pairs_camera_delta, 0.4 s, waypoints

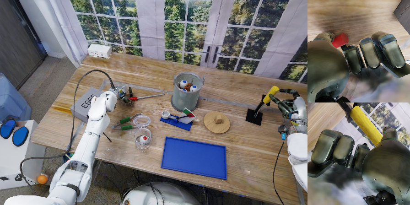R 539 -35 873, -42 -49 76, -90 32 -29, 52, tips -38 -135 243, -35 -200 244, -13 -141 144, 13 -141 142, 25 -150 134. L -123 -17 1117, 30 51 80, -26 -77 59, 19, tips -34 152 235, -35 184 235, -10 148 141, 10 148 135, 28 157 124. Camera 895, 0 -60 -80

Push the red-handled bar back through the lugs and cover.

R: position x=-34 y=+62 z=-51 rotation rx=-5.3 ry=-0.8 rz=-16.2 grip=+3 thumb thumb_x=+0 thumb_y=+0 thumb_z=+0 index index_x=+0 index_y=+0 index_z=+0 ring ring_x=+0 ring_y=+0 ring_z=+0 little little_x=+0 little_y=+0 little_z=+0 | L: position x=+0 y=+0 z=+0 grip=-19 thumb thumb_x=+0 thumb_y=+0 thumb_z=+0
